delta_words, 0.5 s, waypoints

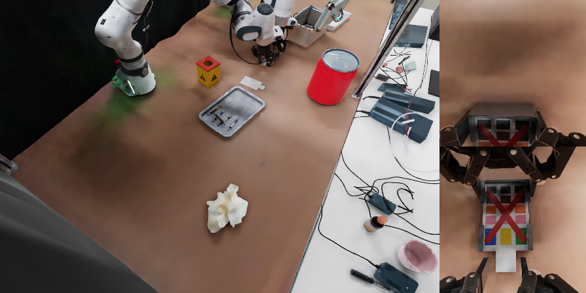R 245 831 1132, 16 95 28, 86 0 -51, 43. L 305 855 1230, -7 99 -11, 87 0 -50, 77. Camera 868, 0 83 56, 100 0 0

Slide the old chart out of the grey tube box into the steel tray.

R right 3 down 12 away 1 tipnear 1 close 39 L right 0 close 40
